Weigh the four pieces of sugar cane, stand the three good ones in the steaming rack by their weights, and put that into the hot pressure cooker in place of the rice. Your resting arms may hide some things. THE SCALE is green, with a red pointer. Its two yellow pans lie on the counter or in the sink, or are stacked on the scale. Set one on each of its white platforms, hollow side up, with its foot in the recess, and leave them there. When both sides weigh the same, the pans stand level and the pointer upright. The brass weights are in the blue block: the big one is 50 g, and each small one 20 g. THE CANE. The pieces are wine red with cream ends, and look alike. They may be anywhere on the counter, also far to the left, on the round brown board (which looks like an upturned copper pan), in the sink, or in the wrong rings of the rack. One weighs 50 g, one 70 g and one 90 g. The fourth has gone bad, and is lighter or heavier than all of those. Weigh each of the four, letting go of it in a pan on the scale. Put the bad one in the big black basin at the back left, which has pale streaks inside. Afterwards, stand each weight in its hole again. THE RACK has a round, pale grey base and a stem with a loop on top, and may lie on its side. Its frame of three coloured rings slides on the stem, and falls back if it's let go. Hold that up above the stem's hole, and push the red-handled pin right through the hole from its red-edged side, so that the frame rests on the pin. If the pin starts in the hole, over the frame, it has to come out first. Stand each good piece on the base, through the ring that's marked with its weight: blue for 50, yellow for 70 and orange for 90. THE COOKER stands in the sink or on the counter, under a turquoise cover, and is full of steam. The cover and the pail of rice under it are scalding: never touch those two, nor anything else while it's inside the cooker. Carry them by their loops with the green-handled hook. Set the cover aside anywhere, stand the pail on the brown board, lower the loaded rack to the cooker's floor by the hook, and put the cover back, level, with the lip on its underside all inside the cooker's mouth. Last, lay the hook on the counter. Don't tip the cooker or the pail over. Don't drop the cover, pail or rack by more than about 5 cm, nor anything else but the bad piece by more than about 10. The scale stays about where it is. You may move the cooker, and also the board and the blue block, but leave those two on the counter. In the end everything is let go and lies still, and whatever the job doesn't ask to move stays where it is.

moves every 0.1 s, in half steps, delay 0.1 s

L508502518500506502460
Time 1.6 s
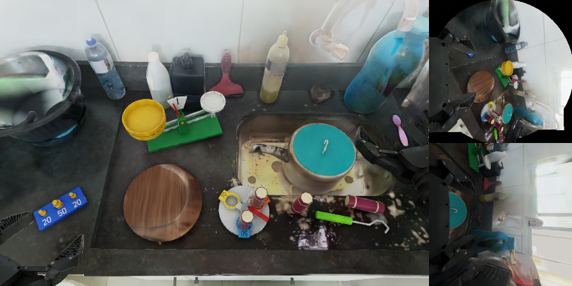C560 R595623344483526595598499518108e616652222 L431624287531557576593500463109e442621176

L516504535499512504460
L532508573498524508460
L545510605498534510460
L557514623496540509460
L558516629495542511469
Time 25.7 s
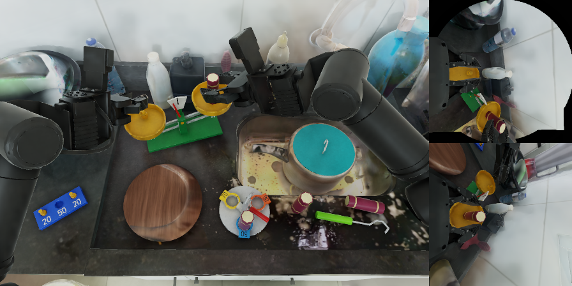C560 R498630377439556556567500574057e599606293 L451632367514564575598500482033e420605248

hold
hold
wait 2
R505484497 L518494502500506500525
R508468492 L534488504502512499525
R520438486 L574470509505524497518
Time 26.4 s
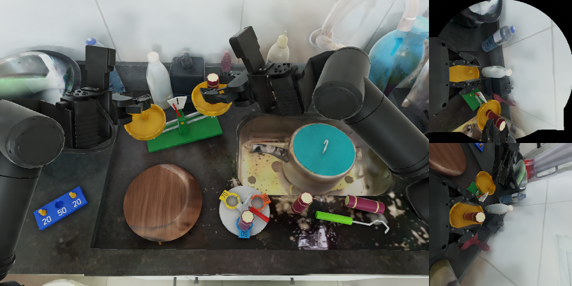C560 R498628376439556555567500574057e600606293 L453632368516564575598500479045e420605249

R530420478 L608458513507536498507
R560440465502508500500 L628448516509542498500
R583474452502514500500e568526481 L630446517509542498500
R601516438498516501500e590548466 L630446517509542498500
R614530435500516500500 L621450517509540498500
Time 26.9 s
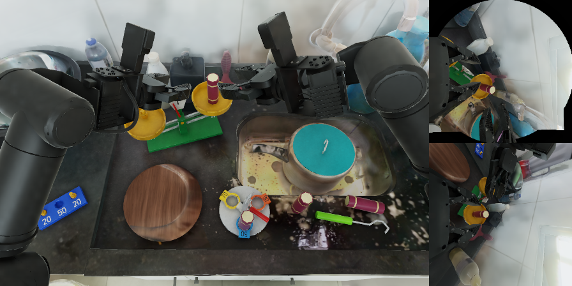C560 R512616366443556560572500569057e610607291 L482621371543559568585499448058e425603259

R613536430500516500500 L586462512507528498500
R615536431498518500500 L552476508502518499500
R614534429498518500500 L519490505502508500500
R615534431498518500500 L505496503
R614536429498518500500
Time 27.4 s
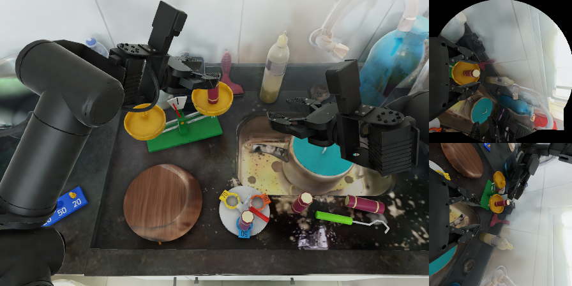C560 R542623349453556568582500557057e633619274 L498614373556556561574500432058e430600267

R616536429498518500500
R616536427498518500500
R616536427499518498500
R609536430499518498500e569492358
R607536433499518498500e548494353
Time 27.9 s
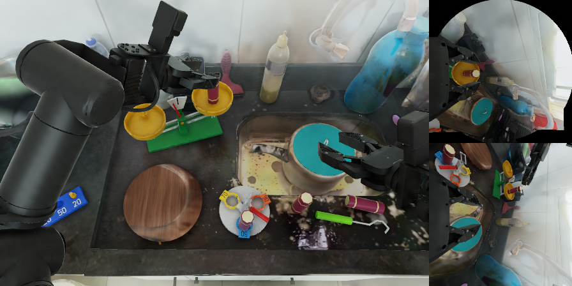C560 R571630332464556575590500543057e655620247 L498614373556556561574500432058e430600267

R578530451496512499500
R552522465496508499500
R525510483
R508506494
hold
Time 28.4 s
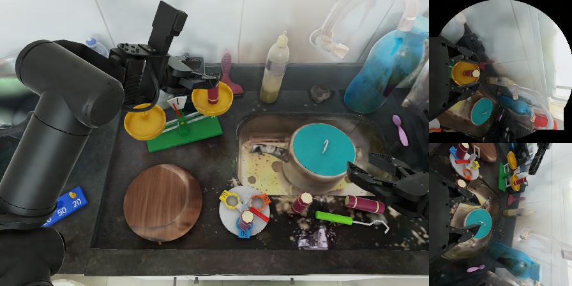C560 R585635323471557577593500536057e660620226 L498614373556556561574500432058e430600267

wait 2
L503510503
L507522506
L514542510
L520554513
L516548510
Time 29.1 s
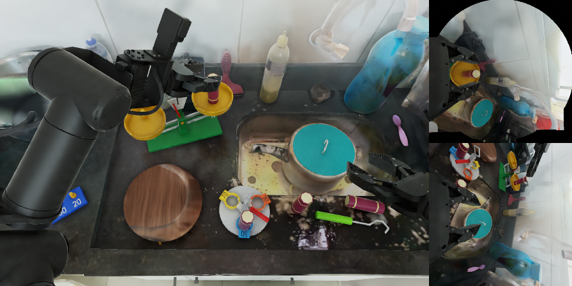C560 R585635323471557576593500536057e660620225 L500619375556555562574501432058e430602267

L511532507
L503514505498498500460
L501506502498498500460
L501500502499500498460
L500500502500500498470
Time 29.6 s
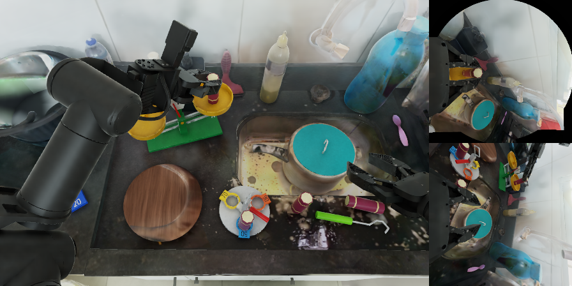C560 R585635323471557576593500536057e660620225 L501625376556556561574500433031e432604268

L500498502500500500470
L500500500500500500470
hold
hold
hold
